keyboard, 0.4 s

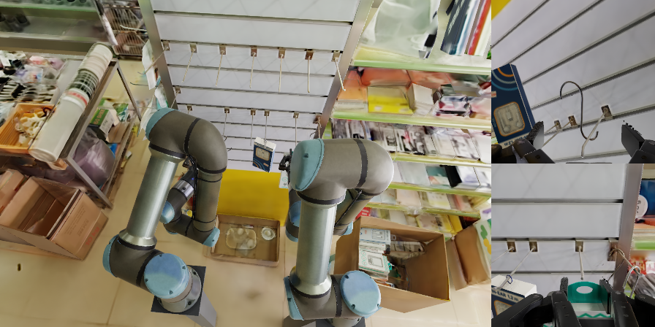R 211 913 647, 8 24 97, 100 0 -9, 39. L -127 975 663, 47 15 87, -79 -36 49, 87. Camera 2235, 1 84 55, 100 -1 0

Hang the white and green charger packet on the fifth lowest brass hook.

R> d1 w10 x39
